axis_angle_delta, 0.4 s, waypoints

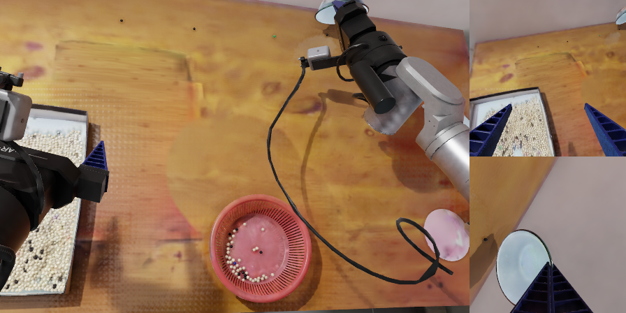R 684 -173 114, 91 14 -40, 26 55 80, 3. L 337 317 225, 77 -22 -59, -27 -96 0, 103. Camera 150 198 699, 31 -21 -93, -6 -98 20

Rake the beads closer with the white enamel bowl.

right position: -0.2 0.0 -1.4; rotation: 0.60 0.80 0.01 0.2; gripper: 0.0
